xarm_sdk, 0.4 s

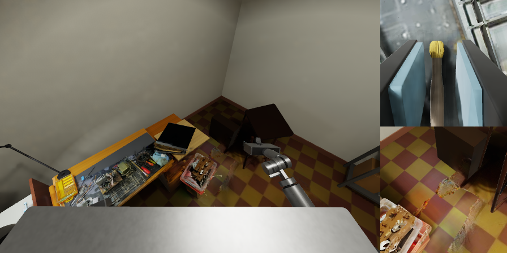R 547 -389 291, 77 1 -64, 0 -100 -3, 82. L 261 534 24, 32 16 -93, 44 -90 0, 15. Base. Camera 72 0 951, 69 -1 -73, 0 -100 1
right.set_servo_cartesian([546.7, -388.7, 290.6, -177.4, -50.3, -2.3])
right.set_gripper_position(850)
left.set_servo_cartesian([261.3, 534.0, 23.6, 179.9, -20.8, 26.3])
left.set_gripper_position(158)
base.move(0.0, 0.0, 0.0)

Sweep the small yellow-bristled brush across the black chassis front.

right.set_servo_cartesian([546.6, -388.5, 290.6, -177.4, -50.3, -2.3])
left.set_servo_cartesian([262.5, 534.6, 20.8, 179.9, -20.8, 26.3])
left.set_gripper_position(145)
base.move(-0.1, 0.0, 0.0)
